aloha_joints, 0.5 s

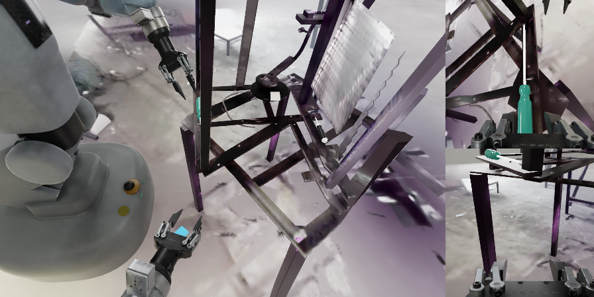R joints -61 31 5 79 41 21 -57, 395 -238 459, 33 88 -35, 93 -36 -2, 55. L joints 35 -30 2 -131 1 40 53, 398 88 617, 41 -50 -76, -88 -1 -47, 40. Camera 461 -521 1026, 5 67 -74, 100 -7 0
[0.607, -0.525, 0.032, -2.293, 0.018, 0.693, 0.924, 0.38, -1.068, 0.540, 0.094, 1.377, 0.721, 0.360, -0.989, 0.53]

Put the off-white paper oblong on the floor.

[0.607, -0.525, 0.032, -2.293, 0.018, 0.693, 0.924, 0.39, -0.924, 0.497, 0.158, 1.342, 0.899, 0.293, -1.206, 0.47]
